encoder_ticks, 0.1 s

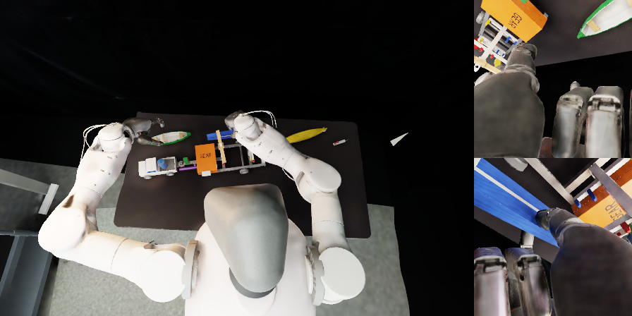R joints 81 -5 5 58 -103 32 -20, 558 85 130, -3 3 -100, -97 -25 3, 11, tips -40 -87 190, -36 -108 194, -20 -80 98, 0 -81 92, 18 -88 81. L joints 106 -78 -23 85 -84 18 11, 491 389 219, 2 -34 -94, 99 12 -2, 69, tips -51 60 193, -50 144 199, -16 79 100, 3 80 94, 21 85 83. Camera 67 45 1156, 34 1 -94, 4 -100 0
2969,1986,2105,2704,879,2417,1818,11,-40,-87,190,-36,-108,194,-20,-80,98,0,-81,92,18,-88,81,3254,1159,1790,3012,1095,2256,2170,69,-51,60,193,-50,144,199,-16,79,100,3,80,94,21,85,83

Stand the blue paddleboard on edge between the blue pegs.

2963,1972,2110,2738,884,2422,1789,0,-40,-87,190,-36,-108,194,-20,-80,98,0,-81,92,18,-88,81,3254,1159,1790,3011,1096,2256,2170,72,-50,61,193,-49,143,199,-16,79,100,3,80,94,21,85,83
